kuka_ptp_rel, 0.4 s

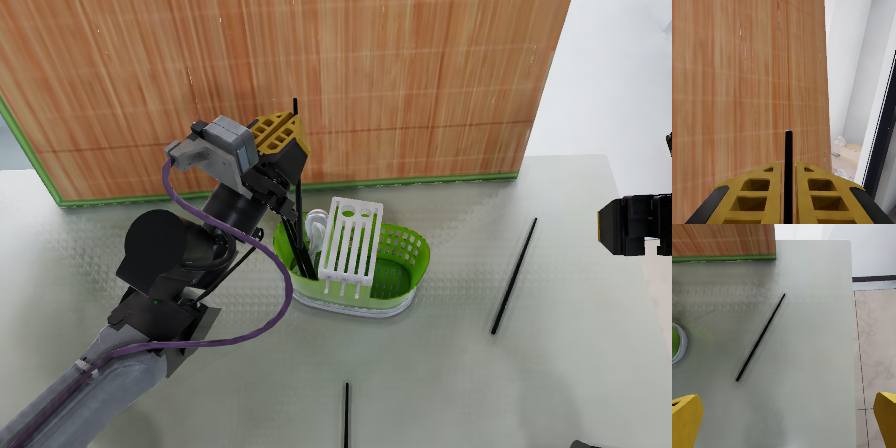R joints -13 77 99 -83 -5 -11, 275 -358 315, 49 -2 -87, -1 -100 1, 93. L joints -34 79 56 39 3 -9, 367 55 409, 77 -57 29, -62 -77 14, 4. Camera 32 22 849, 44 -2 -90, -5 -100 -1

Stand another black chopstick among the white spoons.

L: PTP_REL {A1 -0.06, A2 2.27, A3 -6.89, A4 12.21, A5 -0.12, A6 -0.05}
L: GRIP(0.0)
